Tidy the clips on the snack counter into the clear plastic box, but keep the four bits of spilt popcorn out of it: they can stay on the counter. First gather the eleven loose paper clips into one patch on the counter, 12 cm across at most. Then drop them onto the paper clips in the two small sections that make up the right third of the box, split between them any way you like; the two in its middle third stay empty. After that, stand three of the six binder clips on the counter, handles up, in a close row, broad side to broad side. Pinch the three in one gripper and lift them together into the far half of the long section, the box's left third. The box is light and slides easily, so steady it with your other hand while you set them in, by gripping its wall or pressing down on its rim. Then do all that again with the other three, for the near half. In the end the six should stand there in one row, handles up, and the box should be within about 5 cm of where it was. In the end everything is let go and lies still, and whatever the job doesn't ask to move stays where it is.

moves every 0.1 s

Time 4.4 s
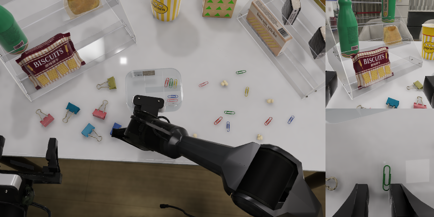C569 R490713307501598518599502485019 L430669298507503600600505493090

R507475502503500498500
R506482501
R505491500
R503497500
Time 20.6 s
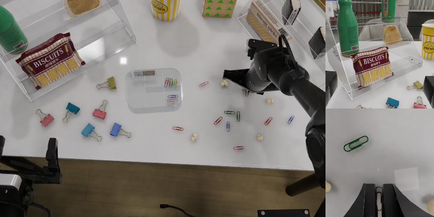C569 R557711343503598519597501478004 L430669298507503600600505493090

R500490502
R500494502
R500498501
hold
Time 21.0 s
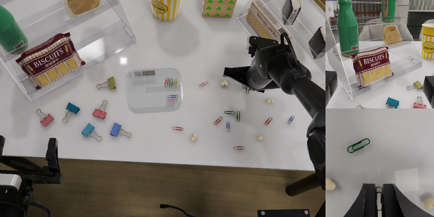C569 R557709344503598519597502478004 L430669298507503600600505493090

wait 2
R496498492500499500500
R493495484500497499500
R488497471500495499500
R483501462500493499500
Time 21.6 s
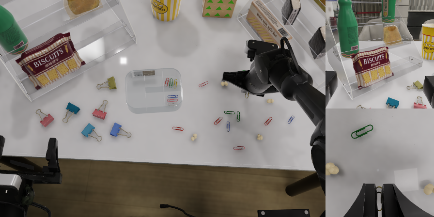C569 R555707338502598519598502481004 L430669298507503600600505493090

R483504462500493498500
R484506466501493498500
R487507471501494498500
R489508475501495499500
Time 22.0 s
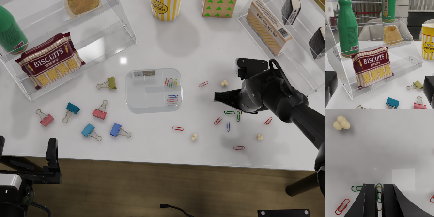C569 R549707327502598520599501488004 L430669298507503600600505493090

R491508479500495499500
R493508483500496499500
R495507488500497498500
R497510491
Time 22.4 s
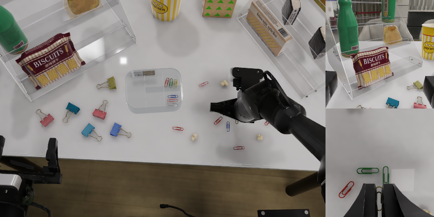C569 R547707322501598520600501491004 L430669298507503600600505493090

R497511492500498498500
R498513492
R498513493499497499500
R498513493
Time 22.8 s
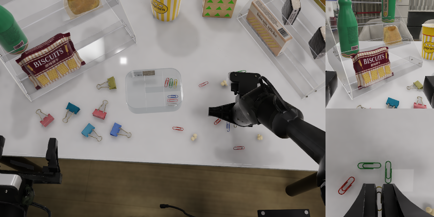C569 R546709320502598521600500492004 L430669298507503600600505493090

R497513493499497499500
R498512494
R499510495
R500509497
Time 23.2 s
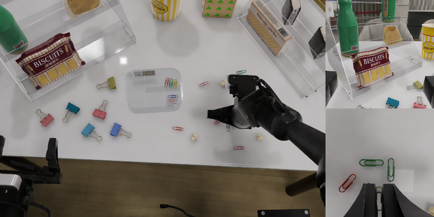C569 R545710319501598521600500493004 L430669298507503600600505493090

R500508497
R500508497
R500508497
R500508497
R501506498
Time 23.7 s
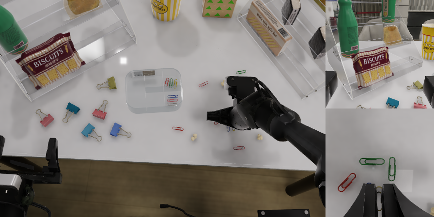C569 R545711319501598520600500494004 L430669298507503600600505493090

R501504499
hold
hold
hold
hold
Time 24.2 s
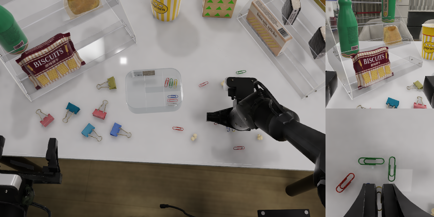C569 R545712319502598520600499495004 L430669298507503600600505493090

R500500500500500500515
R500500500500500500515
R500500500500500500509
hold
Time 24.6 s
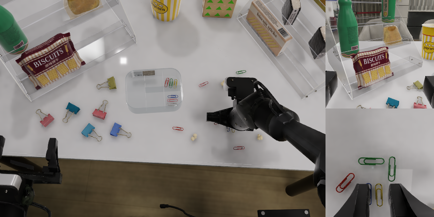C569 R545712319502598520600499495017 L430669298507503600600505493090

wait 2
R501495498500496500500
R501491497500493500500
R501490495500485499500
R501490494500481500500
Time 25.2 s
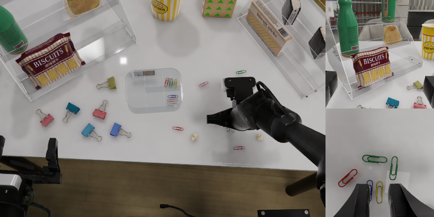C569 R545710318500598521600499506017 L430669298507503600600505493090

R503493492499478500500
R504494491499477500500
R503494491500476500500
R503494490500476500500
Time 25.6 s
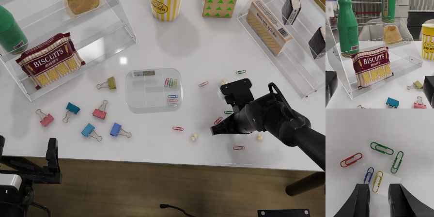C569 R546709315495598519595498532017 L430669298507503600600505493090

R503495490500476501500
R502495490500477501500
R502496488499477501500
R502496487499477501500
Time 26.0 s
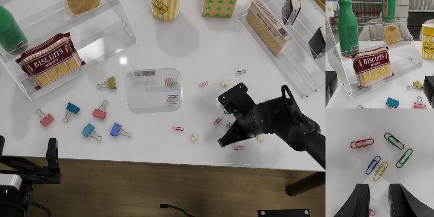C569 R547708312490598518582498557017 L430669298507503600600505493090

R503497486499477501500
R503498486499477501500
R502498486498477501500
R502498487498477501500
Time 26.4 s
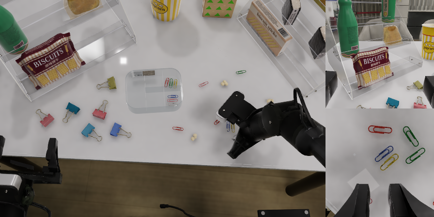C569 R548707309487598515566497575017 L430669298507503600600505493090

R501499487498477501500
R501499487498477501500
R500499488498477501500
R500499488497477501500
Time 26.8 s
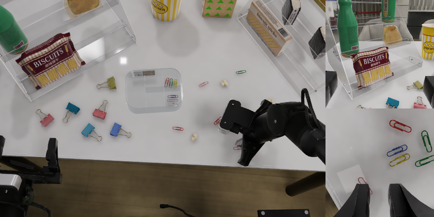C569 R549707306484598511540496592017 L430669298507503600600505493090

R500500488497477501500
R500500488496477501500
R499499490497477501500
R499499490496477502500
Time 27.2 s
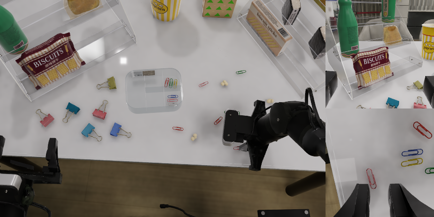C569 R550707304483598506513496599017 L430669298507503600600505493090

R498499492496477502500
R497499492496477502500
R497500493496485502500
R497500494496493502500
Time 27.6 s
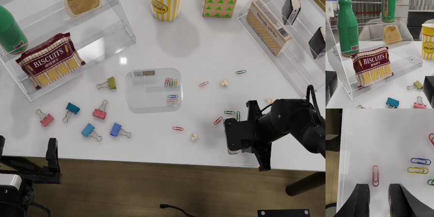C569 R550707303482598502490496599017 L430669298507503600600505493090

R497500495496499502500
R497500495495501502500
R497500495495501502500
R497500495495501502500
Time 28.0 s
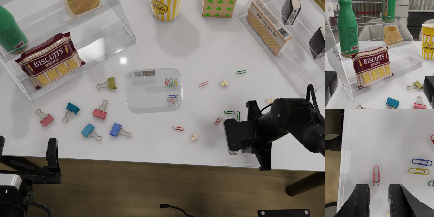C569 R550707303482598502489496599017 L430669298507503600600505493090

R497500496496501502500
R497500497498501502500
R498500498
hold
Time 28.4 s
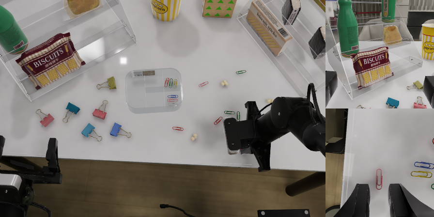C569 R549707302480598499490499599017 L430669298507503600600505493090

hold
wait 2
R496506499498499500500
R492512499497499499500
R491516499497499499500
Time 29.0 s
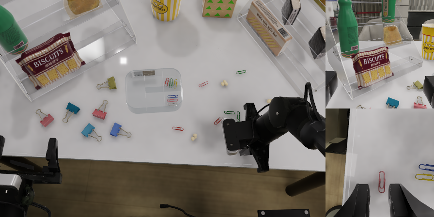C569 R549709302480598496490502599017 L430669298507503600600505493090

R492516502
R494512504
R496510503
R497509501
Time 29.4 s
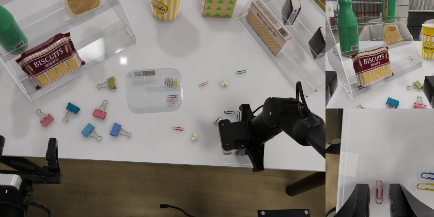C569 R547713302481598495490503599017 L430669298507503600600505493090

R498508499
R498506499500499500495
R498503499500499500495
R498503499500499500495
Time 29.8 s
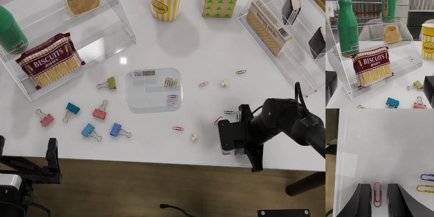C569 R547714303480598496490502600013 L430669298507503600600505493090

R499503498499499499495
R499503498499499499495
R499503497499499499495
R499503496499499499495
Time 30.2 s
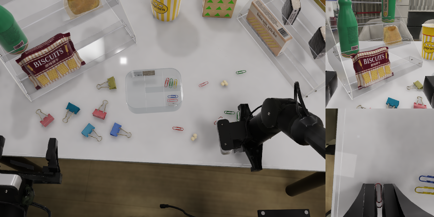C569 R547714303480598496490502599004 L430669298507503600600505493090

R500503497
R500502497
R500502497
R500502497
R500491497499500500508
R500481497
R501482497
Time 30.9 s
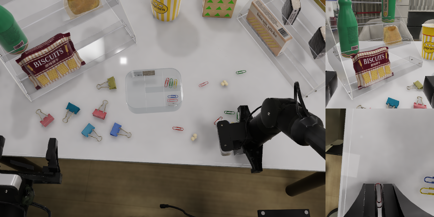C569 R546713301480598493490505599004 L430669298507503600600505493090

R501485502
R501490504
R501492505
R501492505
